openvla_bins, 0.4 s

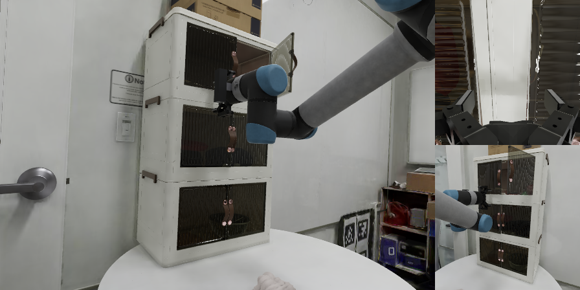R -6 -165 863, -50 -2 87, 5 -100 0, 85. Camera 389, 5 -100 0

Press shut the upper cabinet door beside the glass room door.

128 127 132 129 126 129 255
